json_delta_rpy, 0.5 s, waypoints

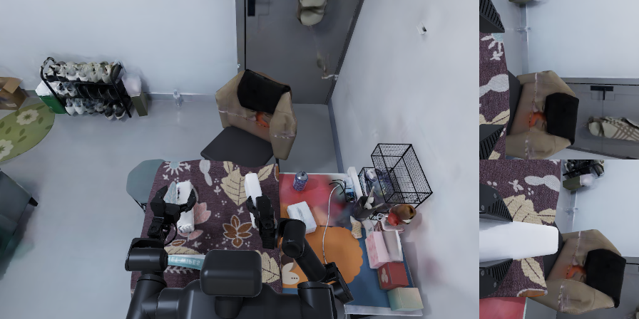R 468 -86 185, 82 19 -54, 21 -98 -1, 49. L 481 238 257, 95 -13 -28, -13 -99 2, 108. Camera -80 -40 1321, 55 3 -83, 3 -100 -1

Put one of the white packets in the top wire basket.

{"right": {"position": {"x": 5.9, "y": -50.8, "z": 77.7}, "rotation": {"roll": -0.2, "pitch": -1.7, "yaw": 8.9}, "grip": 0.26}}
